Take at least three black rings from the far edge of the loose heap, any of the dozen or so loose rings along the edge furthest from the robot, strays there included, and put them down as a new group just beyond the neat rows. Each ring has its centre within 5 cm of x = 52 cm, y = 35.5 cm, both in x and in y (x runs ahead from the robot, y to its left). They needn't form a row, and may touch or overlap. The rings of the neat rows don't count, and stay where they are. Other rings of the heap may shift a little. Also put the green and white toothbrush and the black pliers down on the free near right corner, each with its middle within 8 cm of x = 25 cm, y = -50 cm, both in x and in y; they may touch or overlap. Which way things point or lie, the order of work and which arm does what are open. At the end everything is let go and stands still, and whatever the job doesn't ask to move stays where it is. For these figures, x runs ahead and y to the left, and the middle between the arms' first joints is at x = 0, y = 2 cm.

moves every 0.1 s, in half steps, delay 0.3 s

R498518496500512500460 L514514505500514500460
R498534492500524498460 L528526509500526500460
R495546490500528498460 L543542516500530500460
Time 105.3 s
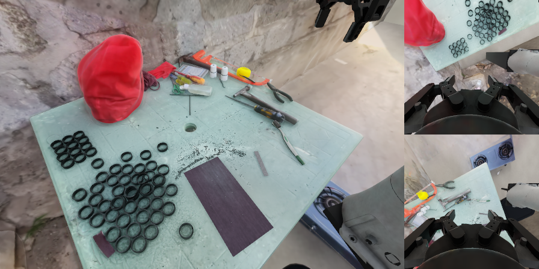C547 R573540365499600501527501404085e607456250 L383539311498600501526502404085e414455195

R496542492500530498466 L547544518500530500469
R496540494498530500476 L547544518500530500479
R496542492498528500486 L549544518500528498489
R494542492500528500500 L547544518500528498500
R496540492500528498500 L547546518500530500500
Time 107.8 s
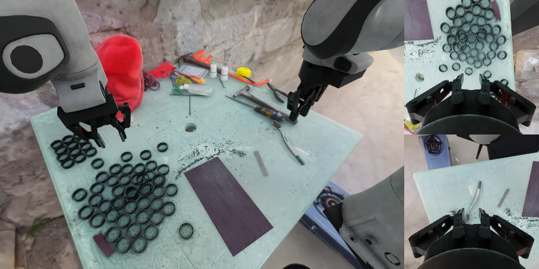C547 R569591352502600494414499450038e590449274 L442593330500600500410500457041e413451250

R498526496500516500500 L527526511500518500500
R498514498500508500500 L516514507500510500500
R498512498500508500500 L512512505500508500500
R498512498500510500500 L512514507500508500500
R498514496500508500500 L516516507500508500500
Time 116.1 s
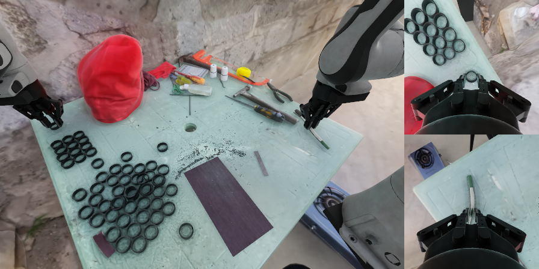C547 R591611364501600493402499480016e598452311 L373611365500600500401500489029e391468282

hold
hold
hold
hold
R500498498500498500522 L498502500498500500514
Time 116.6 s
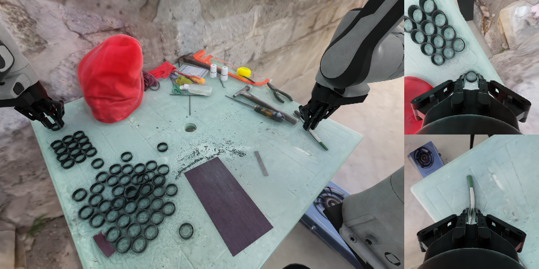C547 R591612364501600493402499480016e599452313 L373612365500600500401500489029e390469282

R500500498500498500522 L500502500500500500513
R500496498500500500522 L500496500500500500513
R500490500500500500514 L500490500500500500506
R500472502500498500505 L512476493
R500456504 L521464489
R497454520 L545472478
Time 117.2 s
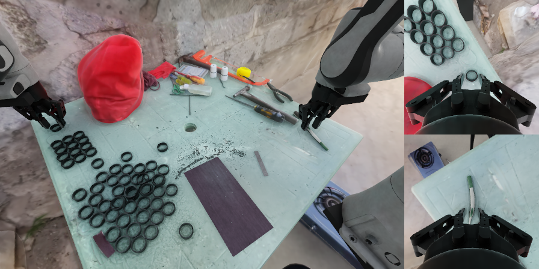C547 R591612364501600493402500479036e598452311 L373612365500600500401500489042e390469282

R490460535 L559484471
R486482549500498502500 L566498469
R487492555502498502500 L563498471
R487502555 L558498469
R489504557502498500500 L562500469
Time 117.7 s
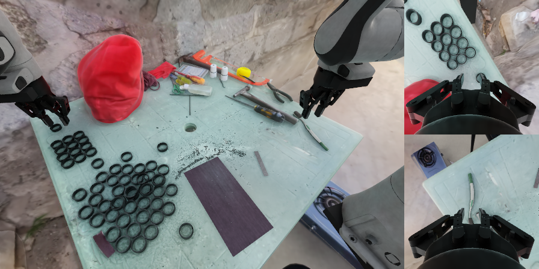C547 R589602369501600494402500479039e594450303 L383606361500600499401500489041e394464277

R491502559 L563500471
R491502557500496500500 L563498471
R489502559 L561498471
R487502557502498500500 L563498471
R487504557 L563498471
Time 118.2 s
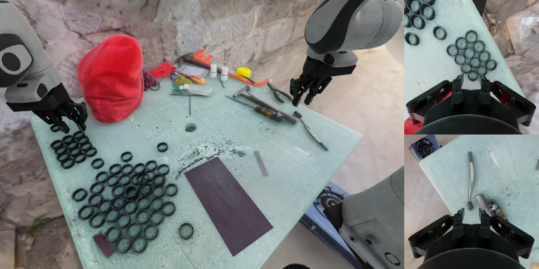C547 R586601384500600496403499477039e597452311 L400606353500600500401500489041e400461273

R489504557 L563498471
R489504559502498500500 L560498469
R489502559 L561498471
R489502555502496500500 L561498471
R489502557 L563498471
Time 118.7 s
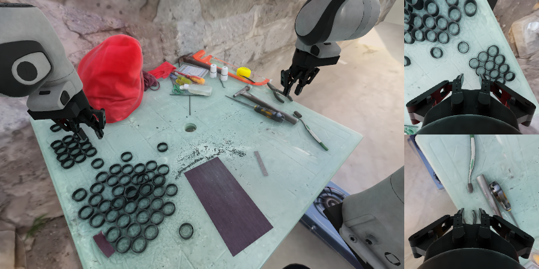C547 R582601399500600497403499475039e599456321 L416606346500600500401500489041e406458270

R491504555 L557500473
R494504544 L547500478
R494504536502498498500 L535498482
R497502520 L517498489
R499504516 L516498491
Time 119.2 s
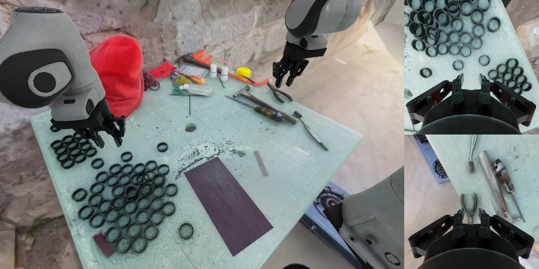C547 R579601413499600499404499473039e600460329 L432606339500600500401500489041e410457267

R501504516 L516500491
R499502522 L521500489
R499502516 L518498491
R499502512 L512498493
R501504512 L510498493
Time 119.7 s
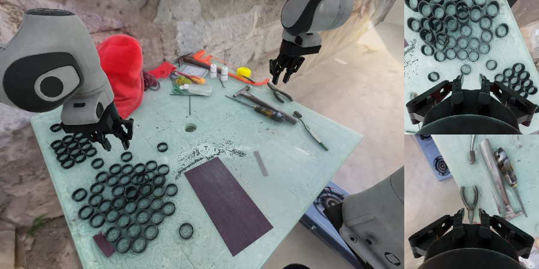C547 R577601418500600500404500473039e600463332 L438606336500600500401500489041e412457266

R501504514 L514500491
R501504514500498500500 L514498493
R502502508 L508498496
R502502504
hold
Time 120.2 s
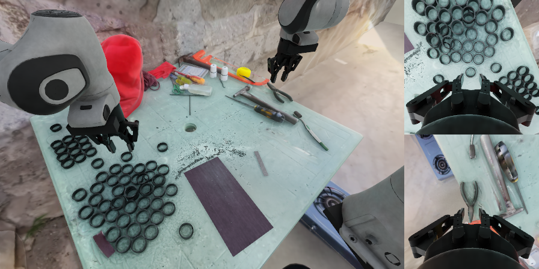C547 R577601421500600500404500472039e600464334 L442606334500600500401500489041e413457266

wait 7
R500518500 L500508500
R498534500500502500500 L500514500
R498538504 L500516500
R498526504502504500500 L500512502
R498514504 L500512502
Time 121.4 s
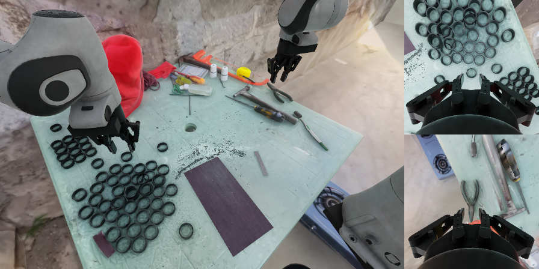C547 R577603422500600499404500472039e600465336 L442606334500600500401500489041e414457266

R498514500 L502514502
R498518500 L502516502
R500516502 L502514504
R500508502 L500508502
R498508500 L502510502
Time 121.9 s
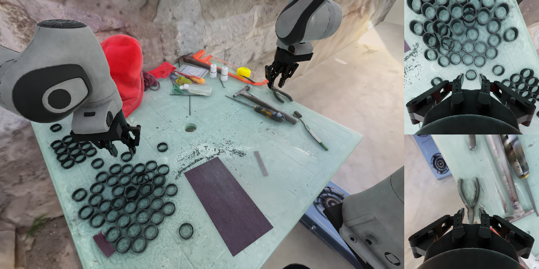C547 R576610422500600499404500474039e600469340 L442610333500600500401500489041e414458268

R498510500 L500514502
R500508500500500500461 L500512502500500500460
R500504502500500500461 L502506502500500500460
R500498502502500500464 L502498502500500500461
R500498500500500500474 L502500502500500500471
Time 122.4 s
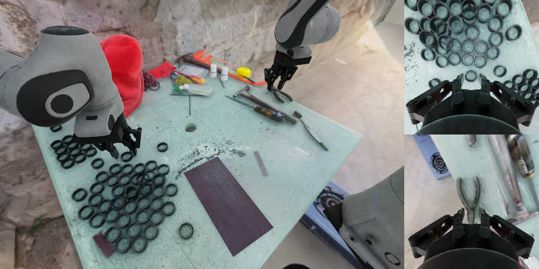C547 R577613422500600499404500474037e599470341 L442612333500600500401500489040e414459270

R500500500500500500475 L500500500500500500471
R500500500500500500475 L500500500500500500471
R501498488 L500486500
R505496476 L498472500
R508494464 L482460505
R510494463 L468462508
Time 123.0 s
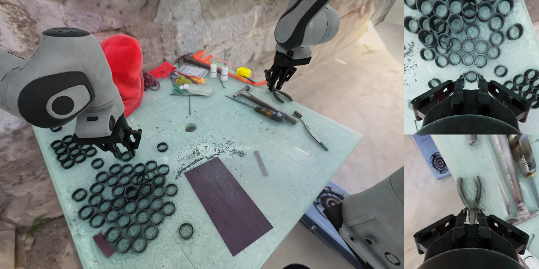C547 R577613422500600500404500474025e600470341 L442612334500600500401500489029e414459270

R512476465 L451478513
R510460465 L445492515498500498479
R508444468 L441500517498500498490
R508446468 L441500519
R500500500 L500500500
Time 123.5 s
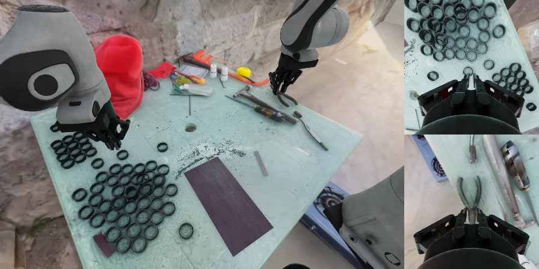C547 R579610414500600500404500474025e600466337 L434604336500600500401500489006e411456264

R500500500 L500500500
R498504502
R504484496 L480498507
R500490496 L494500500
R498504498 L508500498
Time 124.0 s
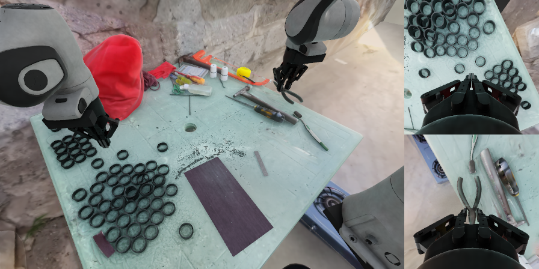C547 R580604411500600499404499474025e599461330 L428604338500600500401500489002e409456265

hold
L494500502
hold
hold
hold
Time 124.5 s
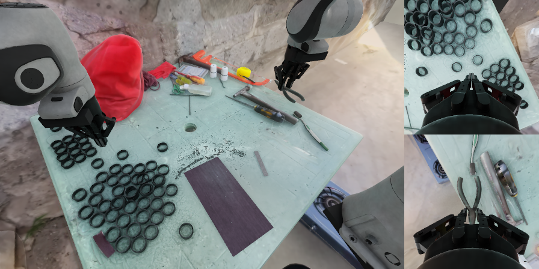C547 R580603410500600500404500474025e599460329 L426604339500600500401500489002e408456265

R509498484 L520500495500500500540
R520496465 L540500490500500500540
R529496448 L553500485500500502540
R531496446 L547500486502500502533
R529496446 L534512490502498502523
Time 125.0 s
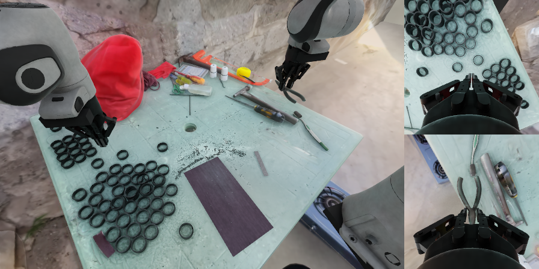C547 R581603408500600499404500474025e599459327 L428604338500600500401500489009e409456265

R529496448502498500490 L526526493502498500514
R529496446 L514536497500500500505
R529496446 L502536502
R531496446 L496524506
R531494448 L498516504
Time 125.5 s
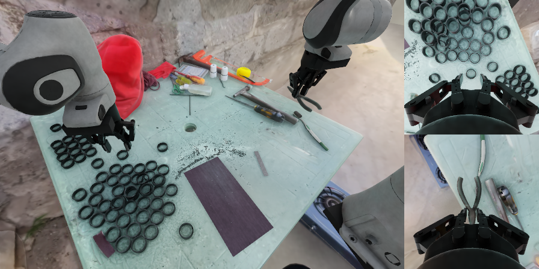C547 R590602394500600500404500473025e599454318 L439607335500600500401500489046e412457266

R531496446 L502508502502500500460
R529496448 L500504502502500500460
R530506450 L498502500500500500460
R526514455500498500490 L498502500500500500467
R517514473 L500502500500500500472
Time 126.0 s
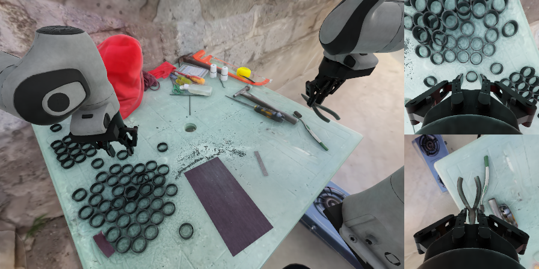C547 R598601380500600500404500473025e598451308 L439612335500600500401500489038e413460271

R509518490 L500502500500500500472
R504524496 L500502500500500500472
R506532492
R506524496
R502514500
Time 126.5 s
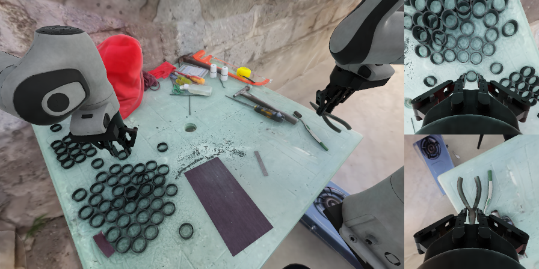C547 R603604372500600500404500472025e598450305 L439612335500600500401500489029e413460271

R500512502
R500516502
R500516502
R498514502
R498512502
